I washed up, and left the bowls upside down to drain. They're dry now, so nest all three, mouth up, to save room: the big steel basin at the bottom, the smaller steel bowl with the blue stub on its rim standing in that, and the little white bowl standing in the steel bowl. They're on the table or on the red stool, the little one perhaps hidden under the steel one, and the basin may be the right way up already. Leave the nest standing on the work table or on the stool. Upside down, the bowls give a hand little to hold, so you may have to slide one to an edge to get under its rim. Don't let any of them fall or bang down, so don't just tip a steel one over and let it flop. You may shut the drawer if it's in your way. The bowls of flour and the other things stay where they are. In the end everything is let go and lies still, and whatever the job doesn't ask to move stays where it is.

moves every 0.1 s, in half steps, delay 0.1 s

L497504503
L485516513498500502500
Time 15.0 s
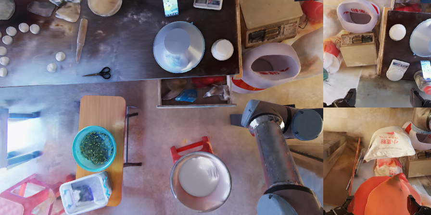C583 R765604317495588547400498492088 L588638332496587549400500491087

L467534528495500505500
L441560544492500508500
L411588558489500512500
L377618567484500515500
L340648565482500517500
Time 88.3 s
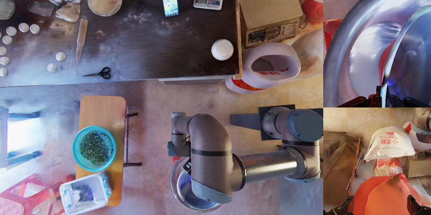C583 R765604317495588547400498492087 L515799169494584446525449418006

L502508500
L502504500
hold
hold
hold
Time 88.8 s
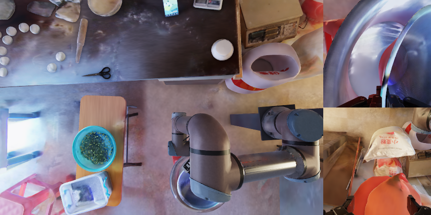C583 R765604317495588547400498492087 L515801169494584446525449418005

L500500502500502500525
L499502504500502500525
L499502506500502500525
L496504507500500500525
L498504508500500498517
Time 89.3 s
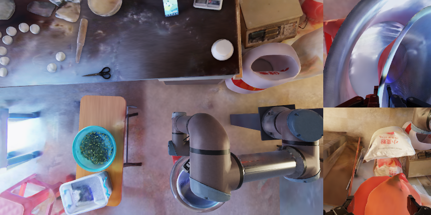C583 R765604317495588547400498492087 L515801169494584446524449418013

L498504508
L498504508
L498504508
L499504506
L497504505
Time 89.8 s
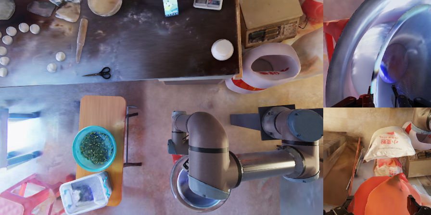C583 R765604317495588547400498492087 L515801170494584446524448418030

L497504505
L496504507
L498504508
L498504508
L499504506
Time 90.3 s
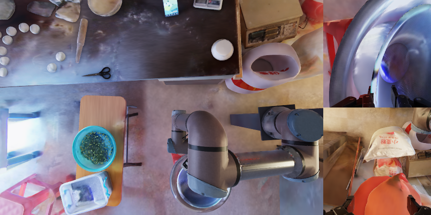C583 R765604317495588547400498492087 L515802171495584446524448418030

hold
hold
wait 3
L496458528
L498372585
L509286637
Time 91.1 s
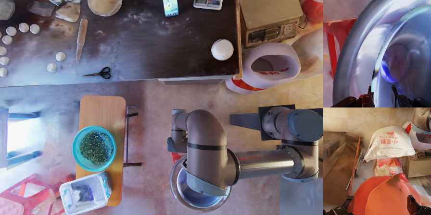C583 R765604317495588547400498492087 L515802172495584446524448418030

L510304623
L520314615
L518374576
L514420548
L509456526
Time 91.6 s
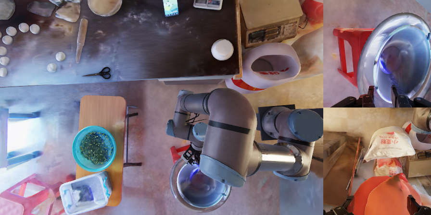C583 R765604317495588547400498492087 L516775190495584446524448418030

L503478513
L501488506
L500494502
hold
hold
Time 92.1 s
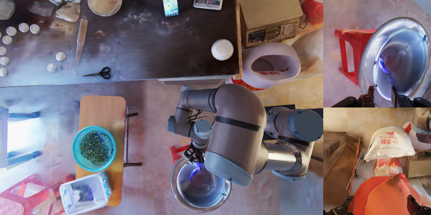C583 R765604317495588547400498492087 L517771192495584446524448418030

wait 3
L497502505500502500500
L489500522502510498500
L474500552504522493500
L458498589507540487500
L443494629511556480500
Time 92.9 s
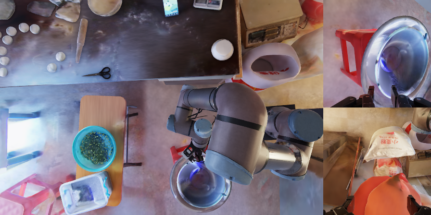C583 R765604317495588547400498492087 L515771194493585447520449416030

L435492668512574474500
L434488709513590470500
L438484744514604466500
L456486699510584474500
L470484723508592471500
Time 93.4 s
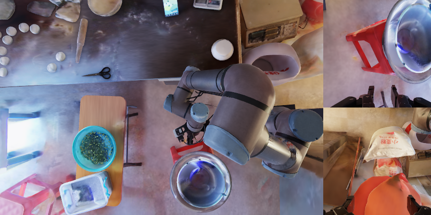C583 R765604317495588547400498492087 L506770220486589456479454413030

L487480749509602469500
L495482702506584475500
L512476736506598471500
L535470762507612469500
L533476712506590475500
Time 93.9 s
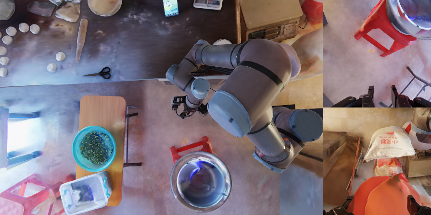C583 R765604317495588547400498492087 L503767254481593468435464433030

L558470740506604471500
L587464759504616470500
L577470707503594476500
L606462728504606474500
L633456734504616472500
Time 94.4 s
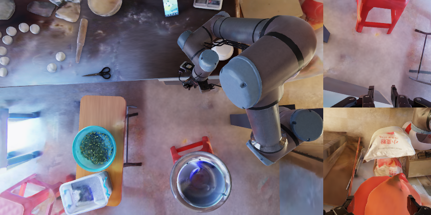C583 R765604317495588547400498492087 L512763290482597482405478477030

L613464686503592478500
L640458694503602476500
L663454691503608476500
L633464648502586482500
L654458648504592480500
